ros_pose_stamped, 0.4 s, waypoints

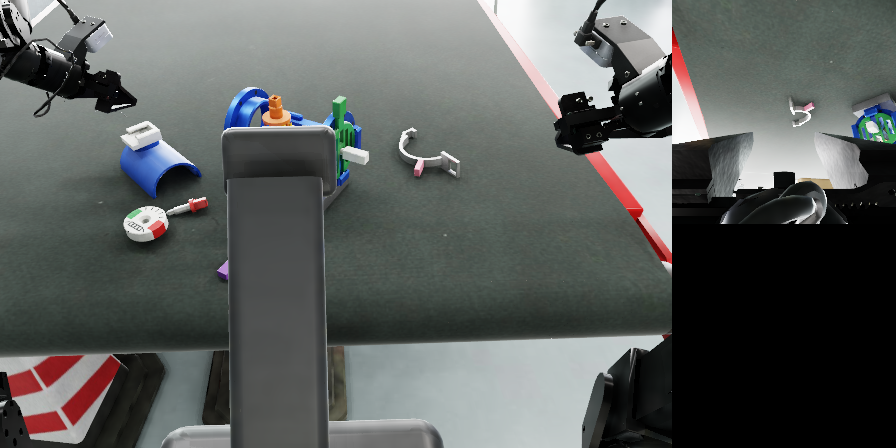R 315 -308 203, 62 16 -77, -26 96 -1, 59. L 599 312 124, 60 -46 -66, 58 81 -4, 63. Camera -163 -18 507, 75 -2 -66, -3 -100 -1
right_pose: {position: {x: 0.3150, y: -0.3076, z: 0.2031}, orientation: {x: -0.126, y: 0.931, z: 0.042, w: 0.340}}
right_gripper: {position: 0.0595}
left_pose: {position: {x: 0.5993, y: 0.3123, z: 0.1236}, orientation: {x: 0.270, y: 0.869, z: -0.143, w: 0.389}}
left_gripper: {position: 0.0626}

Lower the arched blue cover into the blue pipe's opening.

right_pose: {position: {x: 0.3151, y: -0.3078, z: 0.2033}, orientation: {x: -0.126, y: 0.931, z: 0.042, w: 0.339}}
right_gripper: {position: 0.0603}
left_pose: {position: {x: 0.5743, y: 0.3117, z: 0.1058}, orientation: {x: 0.355, y: 0.826, z: -0.179, w: 0.400}}
left_gripper: {position: 0.0629}
